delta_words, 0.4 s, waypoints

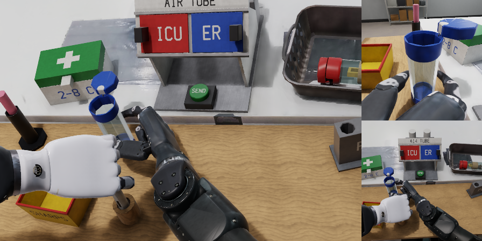R -265 657 546, -91 25 33, 34 0 94, 41, tips 8 88 167, 8 148 177, -5 102 119, -25 104 120, -43 106 119. L -239 608 404, -1 87 50, 100 0 0, 38, tips -17 84 166, -18 145 177, -2 100 118, 18 103 120, 36 106 119. Camera 693, -17 76 63, 98 22 0

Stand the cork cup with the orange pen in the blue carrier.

R right 0 close 41i500500500 L down 18 away 8 tipnear 1 close 1
